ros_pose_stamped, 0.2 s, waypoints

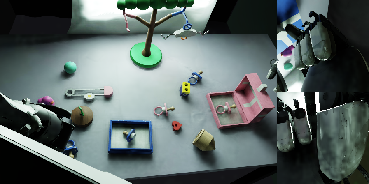R 381 -309 161, -7 85 -53, -100 -8 0, 30, tips 14 99 78, 15 43 82, 21 74 13, 40 72 5, 56 71 -7. L 274 425 64, 23 -14 -96, 51 86 0, 19, tips 27 -91 76, 28 -46 79, 20 -73 15, 36 -72 4, 53 -71 -8. Camera -5 209 702, 54 -14 -83, -9 -99 11
right_pose: {position: {x: 0.3811, y: -0.3089, z: 0.1610}, orientation: {x: -0.642, y: 0.593, z: 0.357, w: 0.329}}
right_gripper: {position: 0.0296}
right_thumb: {thumb_x: 0.0145, thumb_y: 0.0991, thumb_z: 0.0780}
right_index: {index_x: 0.0145, index_y: 0.0431, index_z: 0.0825}
right_middle: {middle_x: 0.0213, middle_y: 0.0744, middle_z: 0.0130}
right_ring: {ring_x: 0.0395, ring_y: 0.0720, ring_z: 0.0048}
right_little: {little_x: 0.0560, little_y: 0.0711, little_z: -0.0075}
left_pose: {position: {x: 0.2739, y: 0.4245, z: 0.0643}, orientation: {x: 0.262, y: 0.956, z: -0.036, w: 0.129}}
left_gripper: {position: 0.0186}
left_thumb: {thumb_x: 0.0266, thumb_y: -0.0909, thumb_z: 0.0764}
left_index: {index_x: 0.0275, index_y: -0.0459, index_z: 0.0789}
left_middle: {middle_x: 0.0199, middle_y: -0.0731, middle_z: 0.0152}
left_ring: {ring_x: 0.0360, ring_y: -0.0724, ring_z: 0.0039}
left_little: {little_x: 0.0526, little_y: -0.0710, little_z: -0.0075}

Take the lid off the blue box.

right_pose: {position: {x: 0.3810, y: -0.3089, z: 0.1608}, orientation: {x: -0.642, y: 0.594, z: 0.357, w: 0.328}}
right_gripper: {position: 0.0359}
right_index: {index_x: 0.0145, index_y: 0.0433, index_z: 0.0824}
left_pose: {position: {x: 0.2752, y: 0.4272, z: 0.0586}, orientation: {x: 0.259, y: 0.957, z: -0.033, w: 0.129}}
left_gripper: {position: 0.0000}
left_thumb: {thumb_x: 0.0266, thumb_y: -0.0911, thumb_z: 0.0765}
